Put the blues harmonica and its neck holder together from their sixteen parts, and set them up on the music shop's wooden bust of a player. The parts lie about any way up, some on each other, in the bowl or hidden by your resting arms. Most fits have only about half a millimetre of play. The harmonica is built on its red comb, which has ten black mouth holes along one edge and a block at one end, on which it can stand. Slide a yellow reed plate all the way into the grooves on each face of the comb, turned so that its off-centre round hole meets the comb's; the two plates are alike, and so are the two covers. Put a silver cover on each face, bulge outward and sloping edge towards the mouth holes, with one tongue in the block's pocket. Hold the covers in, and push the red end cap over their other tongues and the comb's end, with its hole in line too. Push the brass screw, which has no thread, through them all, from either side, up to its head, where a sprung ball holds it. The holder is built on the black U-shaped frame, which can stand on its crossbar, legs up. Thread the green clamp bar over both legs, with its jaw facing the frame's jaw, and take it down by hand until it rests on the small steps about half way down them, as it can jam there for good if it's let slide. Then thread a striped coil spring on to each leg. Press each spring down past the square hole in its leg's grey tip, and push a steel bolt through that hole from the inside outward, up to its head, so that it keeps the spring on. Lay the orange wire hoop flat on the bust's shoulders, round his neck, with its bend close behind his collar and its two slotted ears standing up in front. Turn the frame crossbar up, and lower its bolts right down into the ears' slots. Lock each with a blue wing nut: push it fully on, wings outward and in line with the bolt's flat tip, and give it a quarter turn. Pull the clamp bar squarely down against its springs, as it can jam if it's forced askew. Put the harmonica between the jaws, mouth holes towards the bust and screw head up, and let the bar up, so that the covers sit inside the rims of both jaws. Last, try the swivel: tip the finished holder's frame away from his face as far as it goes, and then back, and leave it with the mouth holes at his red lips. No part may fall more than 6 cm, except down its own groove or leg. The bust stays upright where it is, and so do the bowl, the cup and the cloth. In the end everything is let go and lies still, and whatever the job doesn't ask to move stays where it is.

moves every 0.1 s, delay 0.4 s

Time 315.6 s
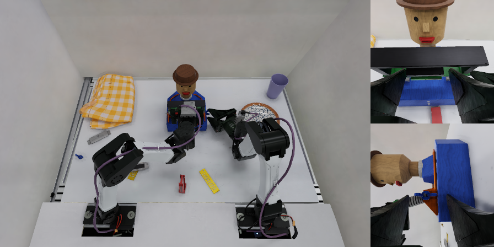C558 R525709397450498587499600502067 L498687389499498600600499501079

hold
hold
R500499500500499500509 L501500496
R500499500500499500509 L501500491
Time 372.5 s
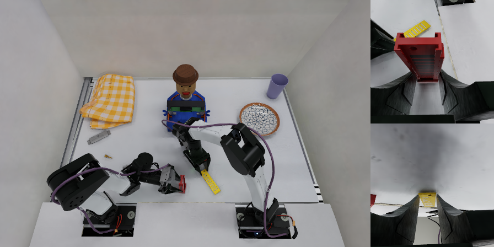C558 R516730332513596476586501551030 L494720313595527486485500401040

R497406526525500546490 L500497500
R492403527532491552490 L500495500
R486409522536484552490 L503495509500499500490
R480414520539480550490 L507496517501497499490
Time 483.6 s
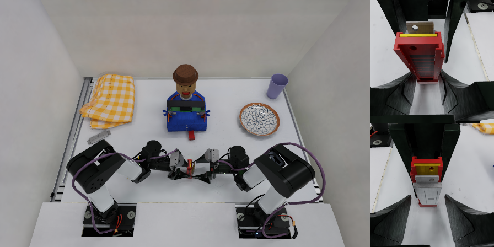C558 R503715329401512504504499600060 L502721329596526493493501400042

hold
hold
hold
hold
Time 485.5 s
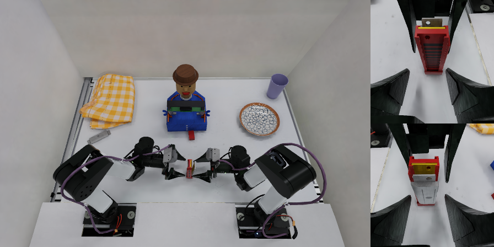C558 R505715330401512507506498600060 L496716332597525498497501400068

R514508510483505497500 L487508510494490507500
R510508514479507497500 L486506512494489507500
R507504520478509498500 L485505513494488507500
R505500523478510499500 L485502515494487507500
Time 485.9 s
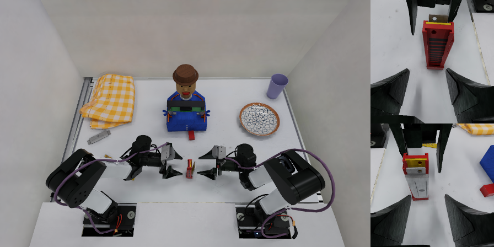C558 R510713333401511511510497599060 L493716333596528501502498400068

R505499524477511499500 L484501516493485507500
R503498523476512499500 L481499519492482509500
R502498522475512499500 L477498522492480510500
R499496521472512499500 L468495522490474513500
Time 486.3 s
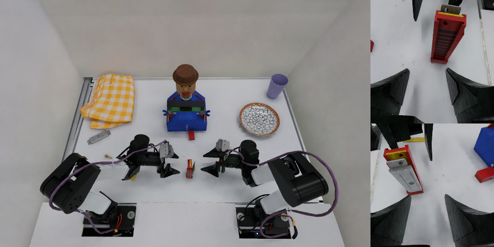C558 R514714338403515517519511598060 L489717336594534508511495401068

R498495521470513500500 L458495521487469516500
R495491523463516500500 L440496508482462521500
R493487524457519501500 L425497496478456525500
R490478526448524502500 L414508475475455528500
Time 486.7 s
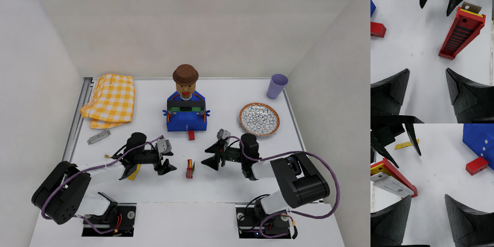C558 R515713344405519525529529591060 L484715340589541520526491404068

R489472526442529502500 L409518459473457530500
R489465522437533503500 L409528446472458529500
R490462517435536504500 L411531441472459528500
R495461510435540504500 L430531453478466523500
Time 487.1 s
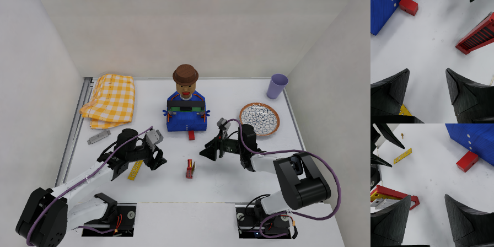C558 R515709352409525533541554573060 L470709344571555543558489419068

R499461505435543503500 L447533467483473518500
R504466498440543502500 L467528481487483513500
R509470494444542501500 L478524487490489509500
R510487491459531500500 L486515492493494506500
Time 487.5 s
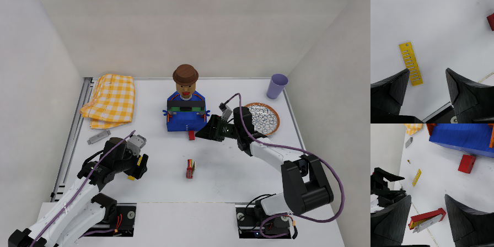C558 R511695362418539542551583524060 L447712332539576552585492448068

R508499490472520498500 L490511495495496505500
R505507491483510498500 L491510495495496504500
R501504493490504498500 L492510495496497504500
R499499496495502499500 L493509496496497504500
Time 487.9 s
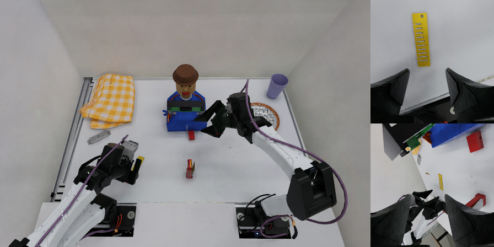C558 R511681364432556547543582463060 L439716327523583550592497462068

R498497497 L495507497497498503500
R497496499 L497503499
R497497499
R499499500
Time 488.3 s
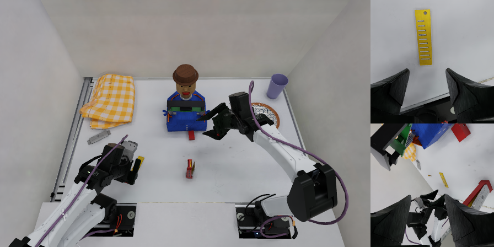C558 R513683362439565544538574444060 L437717326520585549593498464068

R499501500
hold
hold
L501503502500500500490
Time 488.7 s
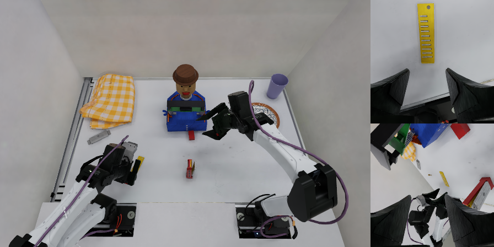C558 R513682362439566544538573443060 L436719325518587547594499466068

L500507504500500500490
L501508505500500500492
L502506507
L503503508503501499500
L504501509504501498500
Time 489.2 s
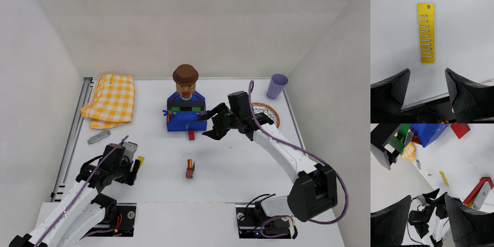C558 R513682362439566544538573443060 L436719325517587546594499466062

L504502509503501498500
L504502509503501499500
L504502509503502499500
L505502508503502499500
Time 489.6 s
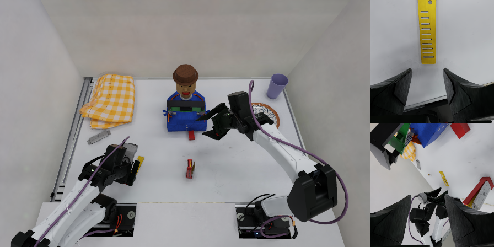C558 R513682362439566544538573443060 L435722325516588545594500467059

L504502507503502499500
L505502508503502499500
L504502508503502499500
L505502508503502499500
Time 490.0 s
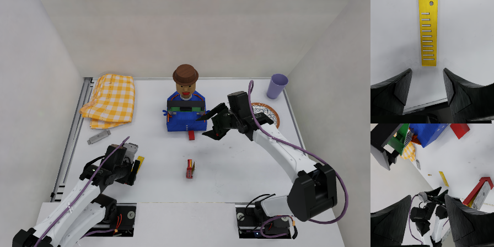C558 R513682362439566543538572442060 L435724326516588545595500467059

L504502508503502499500
L505502508503502499500
L504502508503502499500
L504502508503502499500
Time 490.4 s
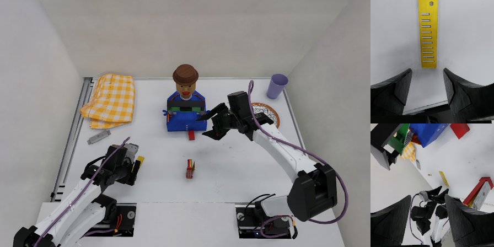C558 R513682362439566543538572442061 L435725326516588545595500467059

L504502508503502499500
L505502508503502499500
L505502508503502499500
L504502508503502499500
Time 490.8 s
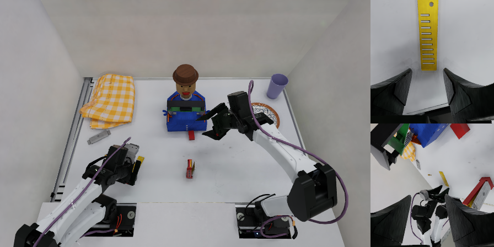C558 R513682362439566544538572442061 L436727327516588545595500467059

L504502508503502498500
L504502508503502499500
L505501507503502498500
L505499507503502499500
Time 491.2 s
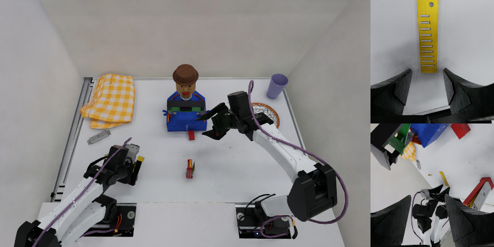C558 R512682362439566544538573443061 L436728327516588545595500467059

L505499506503502499500
L504499505502502499500
L503499505502502499500
L503499504
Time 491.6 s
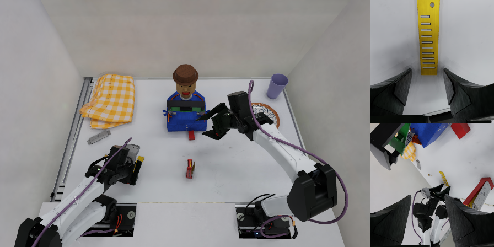C558 R512682362439566544538573443061 L436729327516588545595500468058

L504499504502502499500
L503499502
L502499501
hold
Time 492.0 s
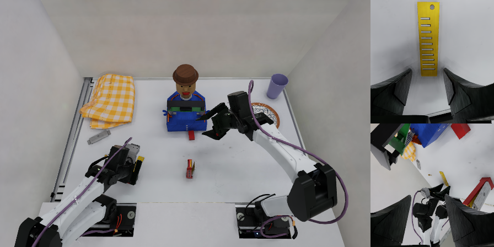C558 R512682362439566544538573443061 L436729328516588546595500468058

hold
L501499500500501500460
L500499500500501500460
L500499500500501500460
